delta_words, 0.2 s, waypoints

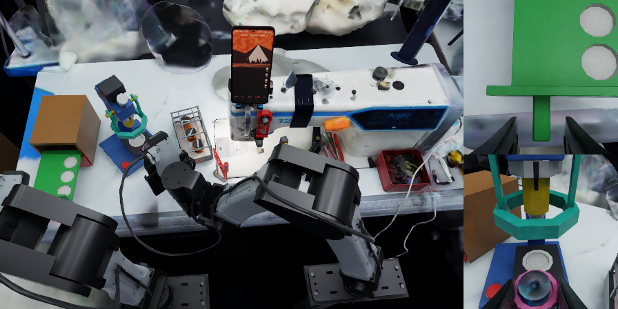R -183 714 391, -62 21 76, 77 0 63, 30. L -427 737 256, -1 82 57, 100 -1 4, 34. Camera 826, 0 88 47, 100 0 0

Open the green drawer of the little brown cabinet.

R tipaway 0 close 4 L right 1 up 4 away 1 cw 1 open 1
